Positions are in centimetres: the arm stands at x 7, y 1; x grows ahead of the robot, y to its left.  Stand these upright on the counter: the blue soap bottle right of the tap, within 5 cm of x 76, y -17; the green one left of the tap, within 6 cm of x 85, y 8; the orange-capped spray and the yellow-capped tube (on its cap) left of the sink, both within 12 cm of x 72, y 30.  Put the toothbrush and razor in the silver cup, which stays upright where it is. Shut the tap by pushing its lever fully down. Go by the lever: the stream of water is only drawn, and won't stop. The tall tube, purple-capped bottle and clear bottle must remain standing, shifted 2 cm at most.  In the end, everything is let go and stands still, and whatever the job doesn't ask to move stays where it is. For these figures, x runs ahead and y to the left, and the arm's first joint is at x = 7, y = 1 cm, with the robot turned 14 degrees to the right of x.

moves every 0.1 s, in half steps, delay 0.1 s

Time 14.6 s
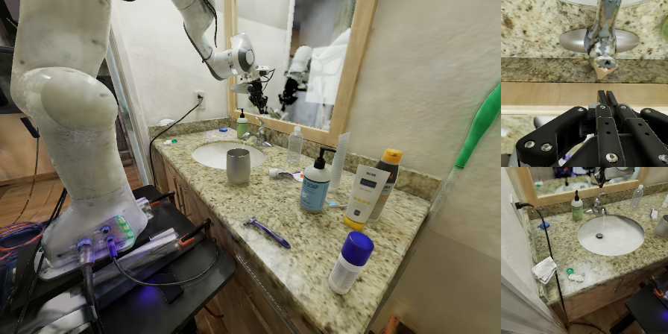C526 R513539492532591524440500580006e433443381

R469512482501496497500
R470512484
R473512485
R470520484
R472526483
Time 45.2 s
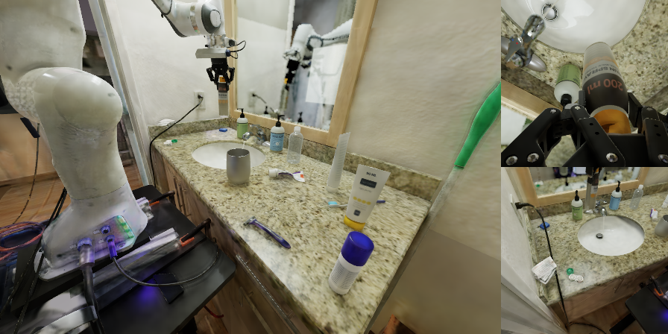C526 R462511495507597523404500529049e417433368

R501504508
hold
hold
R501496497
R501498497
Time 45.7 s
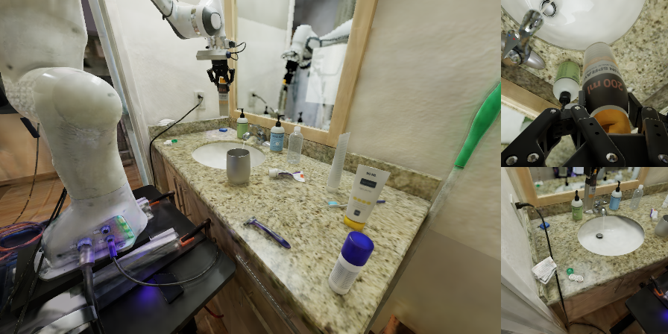C526 R463512497507597523404500529049e418434369

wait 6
R488506503
R476512510
R452528526
R433544537498502501490
R408566556500504500490
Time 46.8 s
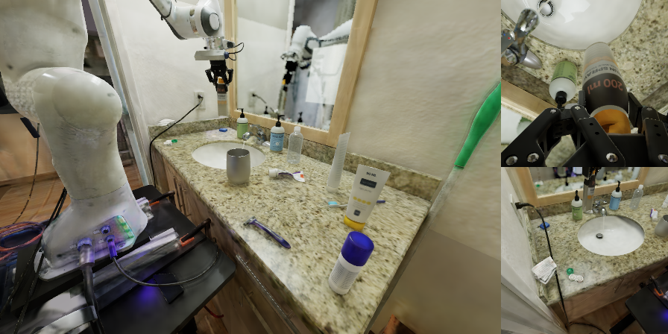C526 R459513499507597523404500529049e417434370

R393582566500506500490
R388596570500508500490
R392604569500508500490
R415604557500508500490
R439602548502508499490
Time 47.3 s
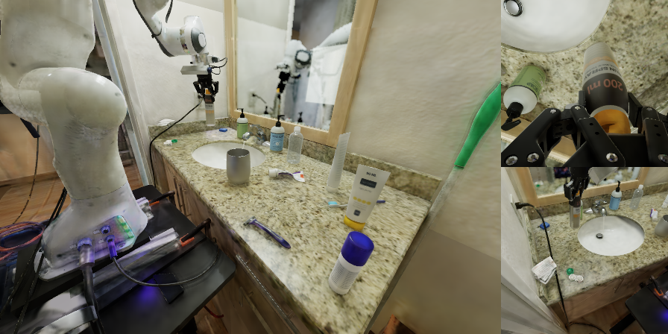C526 R439528509508597522405500532049e417438379

R467588535502506499490
R485578523
R497564514
R503554507
R503542503
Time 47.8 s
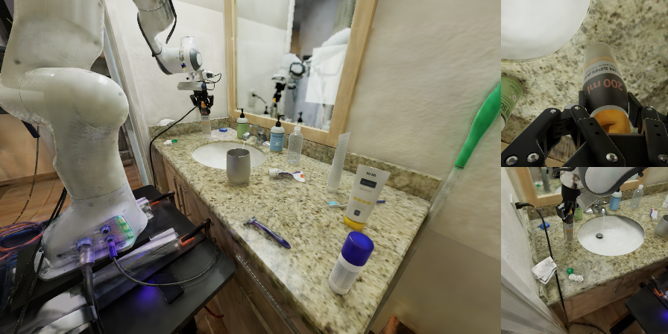C526 R432544515508597522406500534049e417443387

R504534499
R503522497
R502514495
R502508495
R502506495
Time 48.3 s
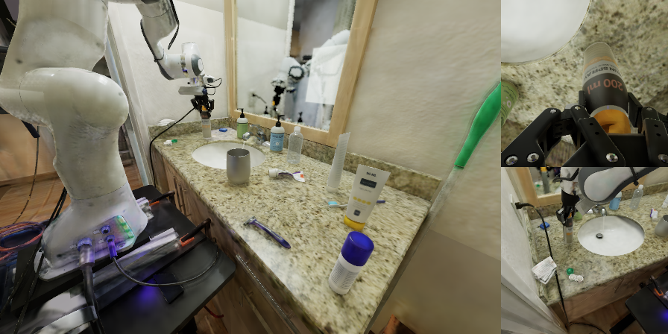C526 R432548515507597522406499534049e418444389

R502506495
R501506493
R500504494
R500500496
R500500496
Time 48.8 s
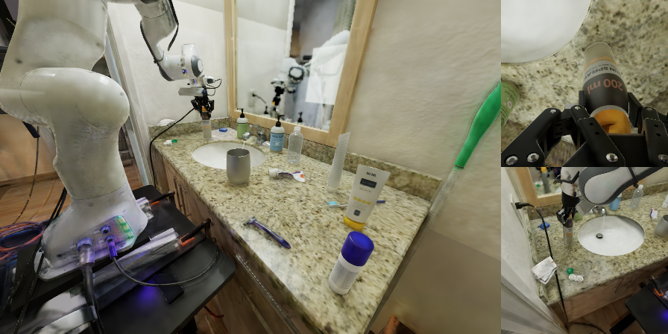C526 R432549515508597523406500535049e417444389

R500500496
R500500496
R500500496
R500500496
R500500496
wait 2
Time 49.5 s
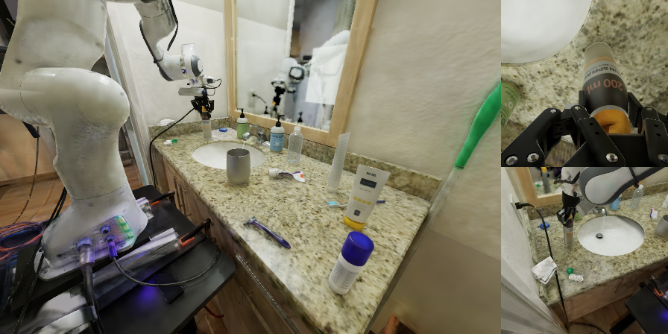C526 R432549515509597523406500535049e417444389

hold
hold
hold
R500500500500500500529
R500498500500500500529
R500498500500500500529
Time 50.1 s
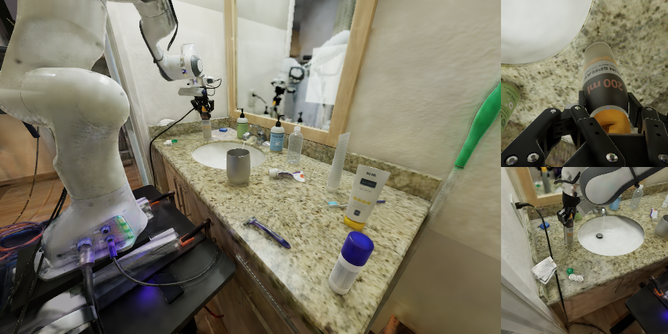C526 R432549515509597523406500535052e417444389

R500498500500500500522
R499484496498500501514
R498470494498500501505
R496442489
R493418481
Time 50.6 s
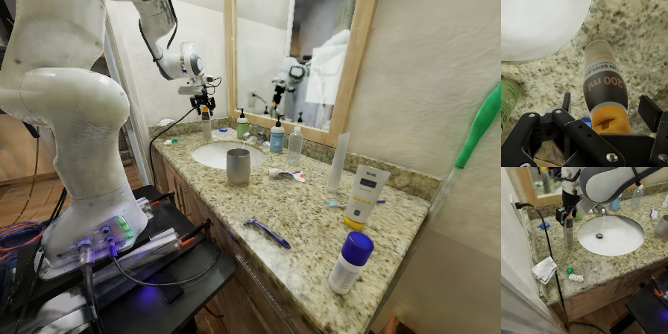C526 R433547515509597524406500535078e416443388

R492398473497506503500
R487388468495510504500
R491398450496516506464
R494414436495518509464
R508440400495524509467
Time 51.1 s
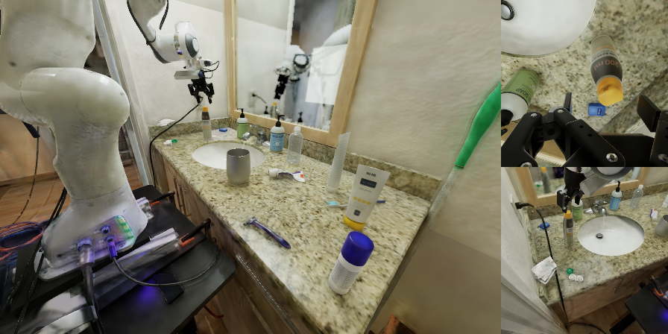C526 R434528510512597523408502540071e414437378

R523462368493530509476
R539484338493538509486
R547496320494542511494
R549508310494548511500
R548516307496550510500
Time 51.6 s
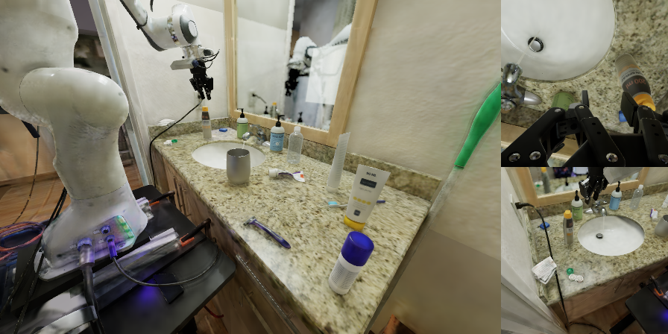C526 R442522487515597517419502558042e410431361

R545524310496554512500
R544528313496556512500
R544528319498558512500
R546528323498560512500
R544526325499560513500
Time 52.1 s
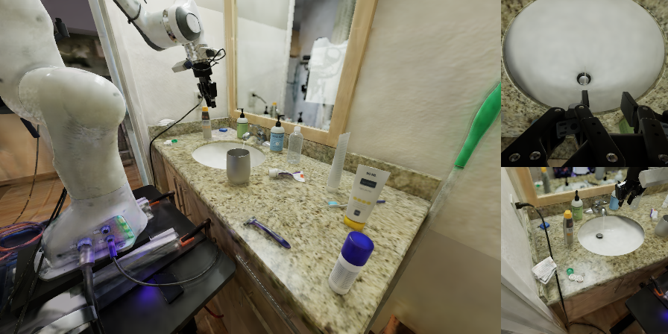C526 R455527453516598508444502583042e404428340

R547526326501562513500
R548526328501562513500
R549526330503564512500
R547524333502564510500e431522439
R550524334502564510500e431522452
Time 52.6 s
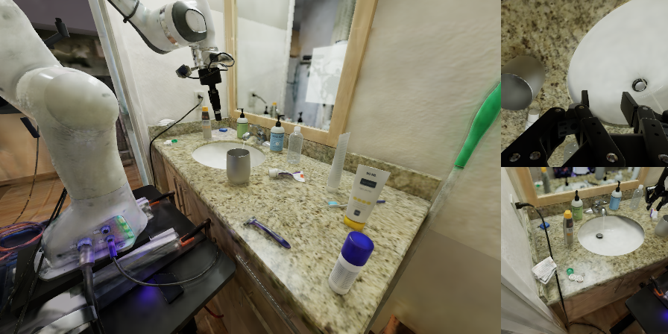C526 R467534420512599501481501598042e396430325

R553526335502562510500
R554526339504562509500
R559530339503560507500
R560532338503558507500
R564538341502556506500
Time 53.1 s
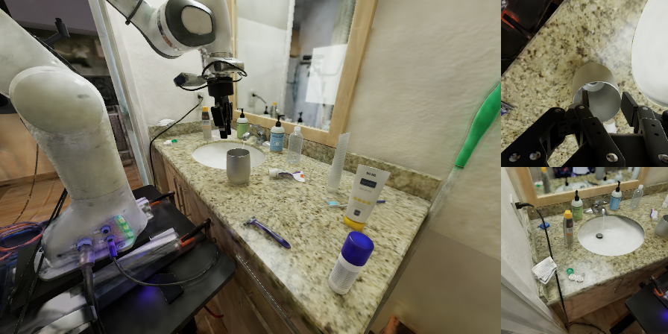C526 R478542388506600498521500598042e387433320

R567544344504554505500
R571554349503550503500
R576562349503548503500
R578572350501542504500
R580578350500538504500
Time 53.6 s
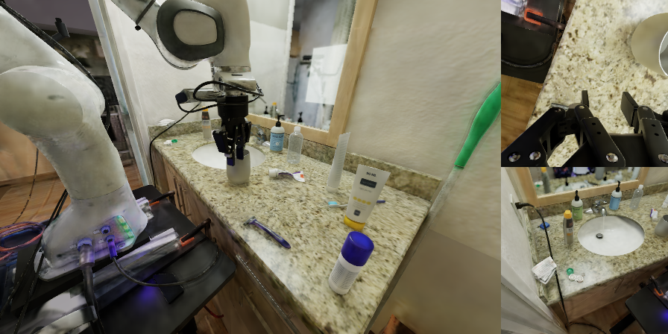C526 R487552358502600501552498585042e386433322

R575574363497528503500
R574568373495520504500
R566550401494510502500
R559536421494506502500
R548520448
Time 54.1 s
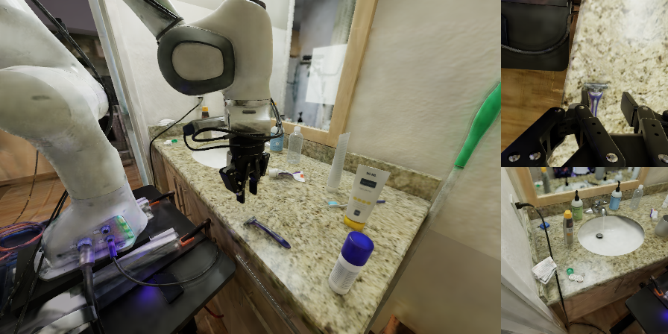C526 R495564337500600502567499575042e399429328

R539508467
R533500480
R530496484
R529494486
R527494487
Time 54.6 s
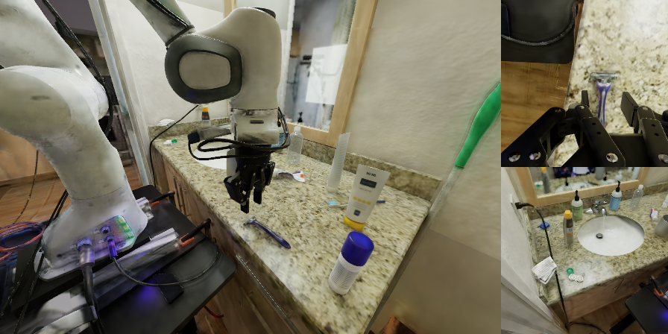C526 R497567333499600500567500574042e405429330

R523496489
R516498491
R507500495
hold
hold
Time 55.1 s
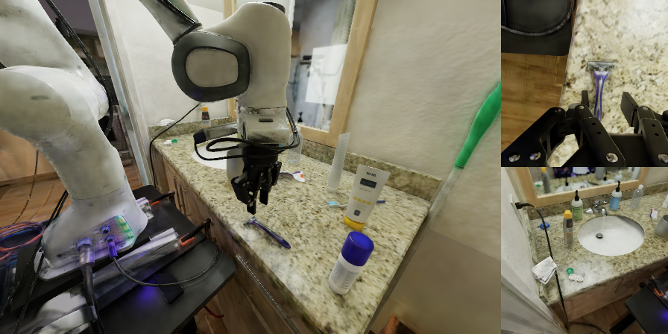C526 R501566332500600500567500574042e408428331

R497500503
R497498503
R497498503
R497498503
R497498503
R497498503
R497498503
R497498503
R497510503
R496520501
R498540501
R499556498
R500568496
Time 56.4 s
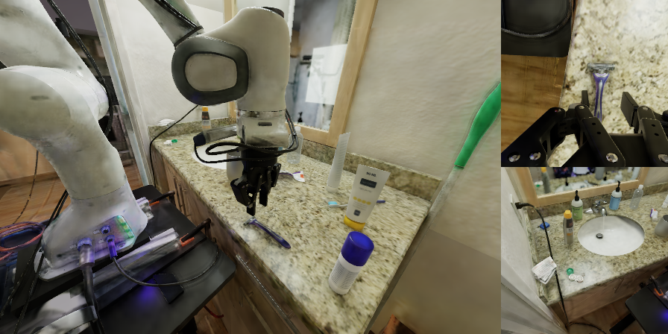C526 R500568332500600501567499574042e410428331

R500574496
R502564495
R502552495
R504538494
R505526496
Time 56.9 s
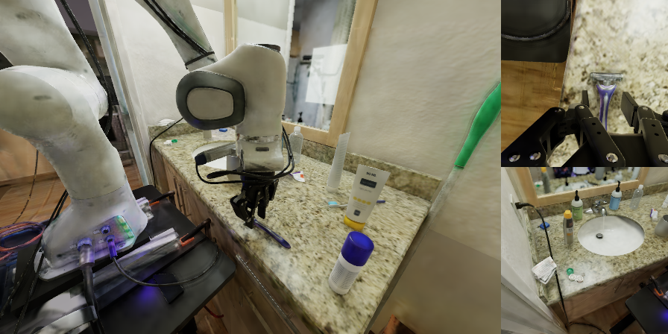C526 R500578332500600501567500574042e419429335

R505518496
R507514495
R507512495
R507510495
R505508496497500499460
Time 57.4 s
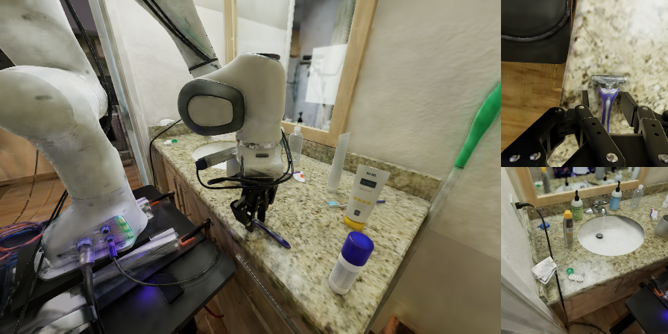C526 R500580332500600501567500574042e422429337

R505508496497500499460
R505508496497500499461
R503508497498500501470
R503506497498500501478
R503506497498500501478
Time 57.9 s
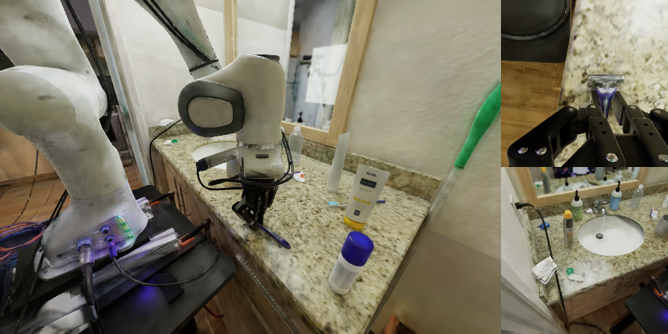C526 R500581332500600501567499574022e423430337

R501496497498500501478
R501484497
R501464497
R501444497
R497438497
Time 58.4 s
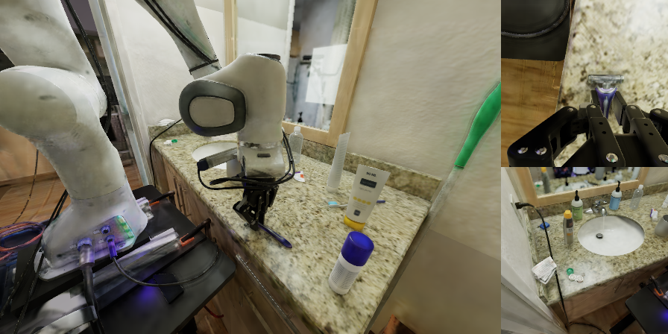C526 R501580332500600500567500575022e422430337

R495436498
R490448496
R490462496
R487472494
R487480494
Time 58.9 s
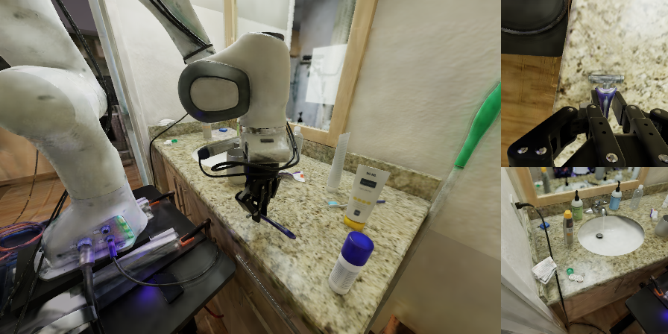C526 R502574332501600501566499575022e416429334

R487482494
R487482494
R490482496
R494486500
R496492501
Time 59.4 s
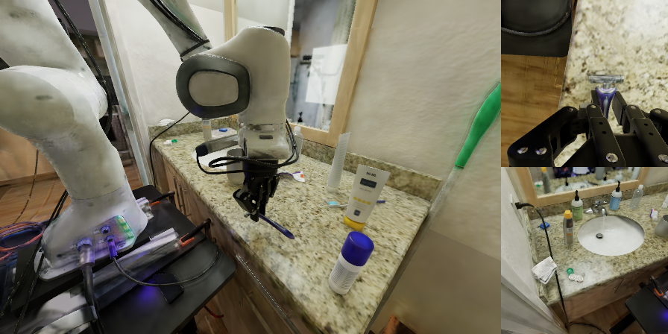C526 R501572331500600500567500574022e414429333

R497498503
R495504504
R496506501
R498506501
hold
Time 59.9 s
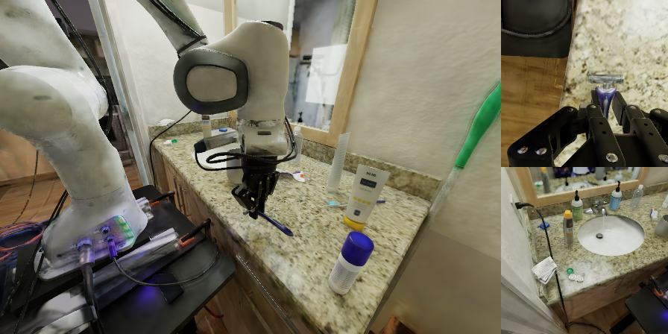C526 R500571332500600500567500574022e412428332

hold
R504502499
R504502499
R504502499
R504502499
R500490511503500501490
R496478523506500504490
R488452552514502514490
R482426578522504523490
R478402601535504533490
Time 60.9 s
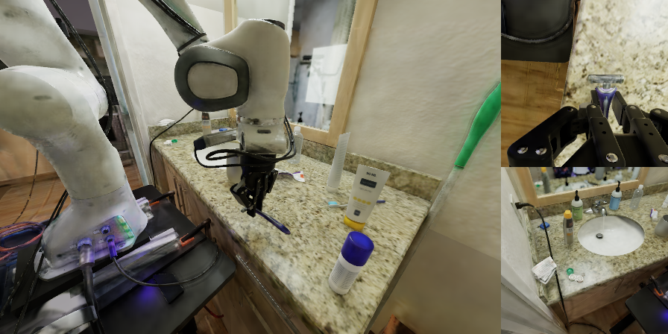C526 R499569334496600502568502574022e411428332

R477388615543504539490
R476390613549504543490
R480396607553502546490
R483406597555502547490
R487414591553502548490
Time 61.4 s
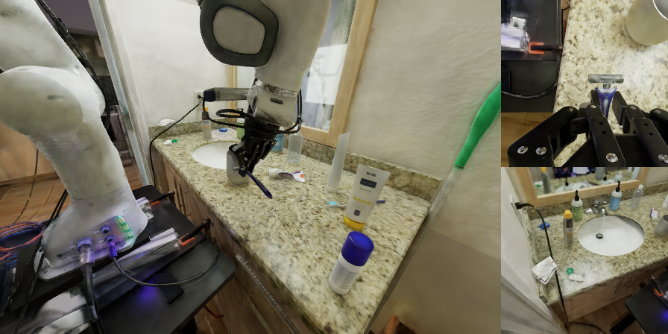C526 R492551352472592526571502570022e408429330

R492422587553502548490
R495426586553502548490
R500428586553502546490
R502428587553502546490
R503424589552502544490
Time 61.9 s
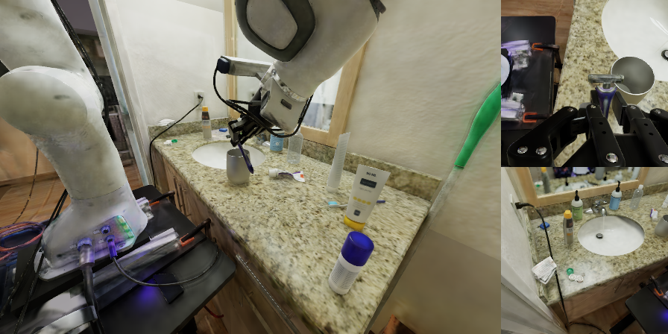C526 R486536367449567554573501568022e419429334

R504422591554504543490
R505424593550504540490
R504426591549504536490
R505440582542504529490
R506454575535504523490
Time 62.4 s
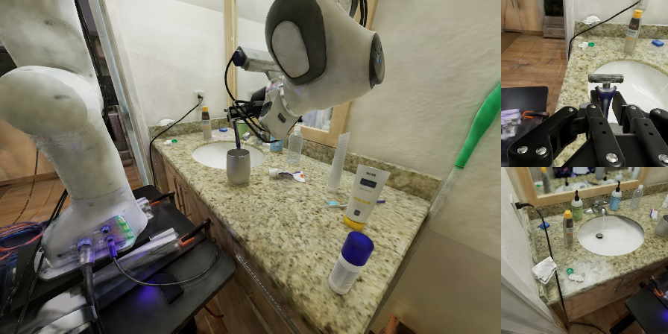C526 R482523383436531570575503567022e432432342

R509484561528504517490
R512510551525502514490
R516536535518502508490
R519552520514502503490
R522558513512502502490
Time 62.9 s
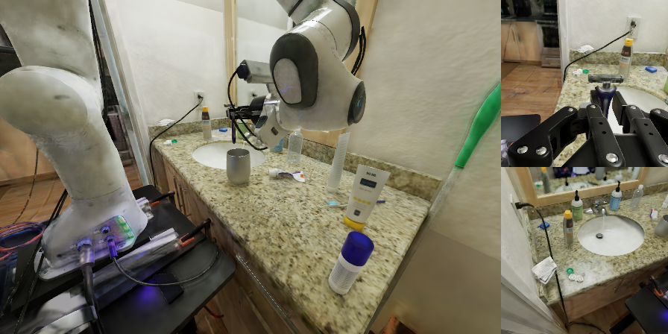C526 R481524391434516574575503566022e439435347

R526556507511502500490
R528556506508504499490
R528556506507504497490
R529558508507504497490
R529560508507502497490
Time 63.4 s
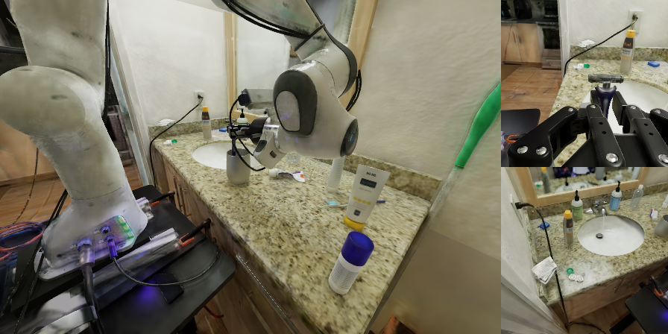C526 R481535390434513574575503566022e448440352

R532564509507502495490
R532566509505504496490
R532562509505504496490
R530558510504504494490
R530542510504504494490
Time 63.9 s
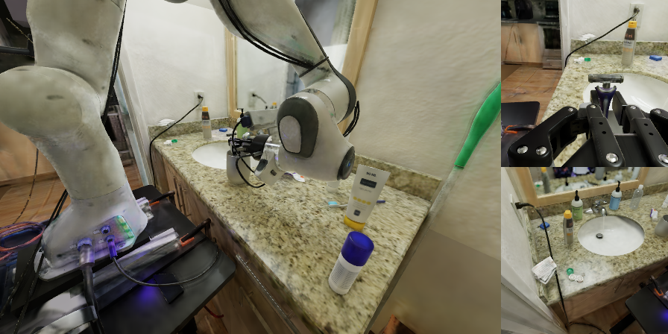C526 R482546389434512574575503567022e456446355

R529526512504504494490
R527512515504504494490
R526506516506504493490
R525502514506504493490
R523502515504506494490
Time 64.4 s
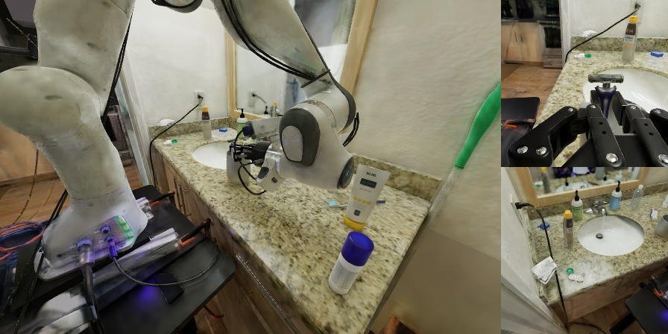C526 R483549389433512574574503567022e459449357

R519504510502504495490
R511504506
R506504504
R501504502
hold
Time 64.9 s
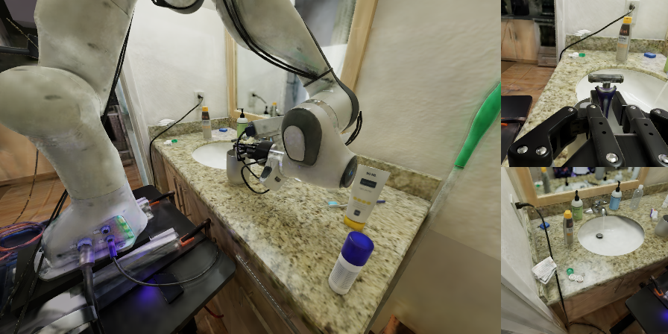C526 R486549390435512575576500565022e459450357

hold
hold
hold
hold
R500498500500500500528
R500498500500500500528
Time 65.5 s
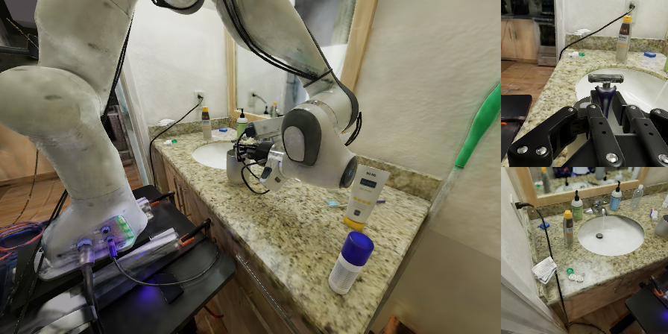C526 R486550390435513575576500565022e459450357

R500498500500500500528
R500498500500500500520
R508492488500500500511
R517484478
R529474465
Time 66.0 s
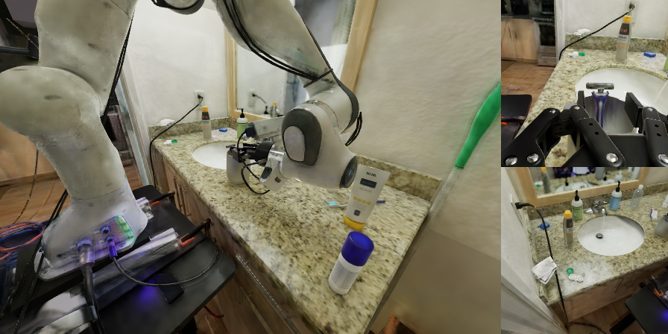C526 R486550390435513575576500565050e460450357

R535464454
R542458443492496497500
R545456435484494493500
R557452426473492485500
R564448423465490477500
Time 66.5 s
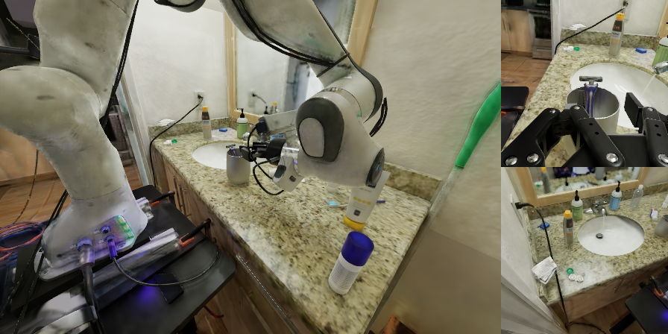C526 R495546383438518576577497564050e460449353

R578446420453490469500
R587452420445492459500
R592456423438492453500
R594460428435492450500
R594466433434492449500
